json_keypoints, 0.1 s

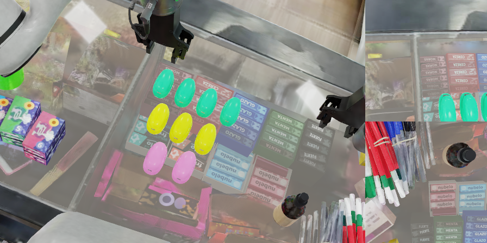R 470 -216 128, 24 0 -97, -1 100 0, 37. L 481 80 122, 23 -8 -97, -4 -100 8, 38. Camera 0 -3 709, 53 1 -85, 33 -92 19
{"right": {"points": [440.5, -215.9, 244.9, 470.1, -244.2, 128.5, 469.4, -187.2, 128.4]}, "left": {"points": [453.9, 89.6, 238.3, 479.9, 51.0, 124.0, 482.1, 108.7, 119.7]}}

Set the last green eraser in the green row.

{"done": true}
